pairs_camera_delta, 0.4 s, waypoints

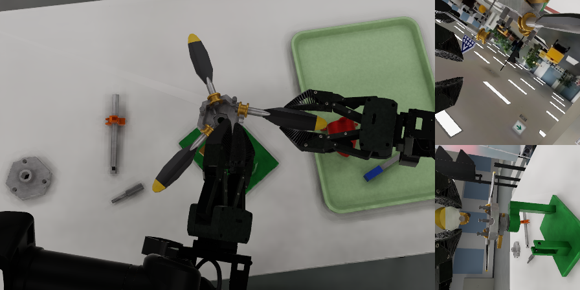R 108 -42 908, -94 -13 32, -20 96 -21, 31. L 24 -26 844, 14 -98 16, -60 -21 -77, 24. Camera 1082, 0 -29 -96

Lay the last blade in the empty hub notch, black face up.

R: position x=-1 y=+6 z=+15 rotation rx=+1.1 ry=-0.5 rz=+0.1 grip=-13 | L: position x=+0 y=+0 z=+0 rotation rx=-0.2 ry=-0.1 rz=-0.2 grip=+1
